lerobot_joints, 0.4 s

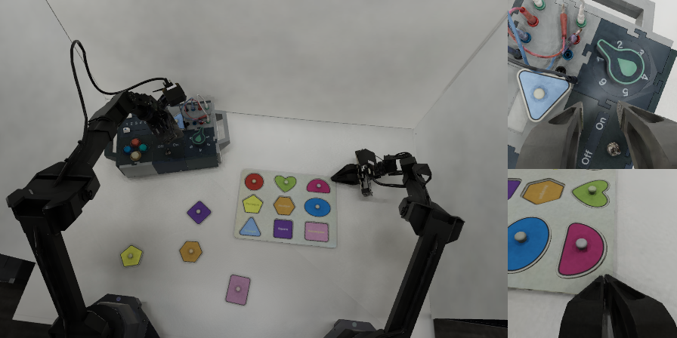R joints -18 65 -30 51 87 -131, 500 -272 16, -7 85 -52, 100 8 -1, 0. L joints 2 34 -14 -26 57 68, 553 238 152, 26 -35 -90, -81 -58 -1, 31. Camera 61 -32 934, 44 3 -90, 9 -100 1
{"right_j1.pos": -18.4, "right_j2.pos": 65.5, "right_j3.pos": -30.3, "right_j4.pos": 51.5, "right_j5.pos": 87.3, "right_j6.pos": -131.0, "right_grip.pos": 0, "left_j1.pos": 1.7, "left_j2.pos": 33.8, "left_j3.pos": -14.1, "left_j4.pos": -26.1, "left_j5.pos": 56.8, "left_j6.pos": 68.2, "left_grip.pos": 45}

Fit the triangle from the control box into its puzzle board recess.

{"right_j1.pos": -18.4, "right_j2.pos": 65.5, "right_j3.pos": -30.3, "right_j4.pos": 51.5, "right_j5.pos": 87.3, "right_j6.pos": -131.0, "right_grip.pos": 0, "left_j1.pos": 5.8, "left_j2.pos": 48.7, "left_j3.pos": -37.8, "left_j4.pos": -26.8, "left_j5.pos": 66.6, "left_j6.pos": 69.5, "left_grip.pos": 47}
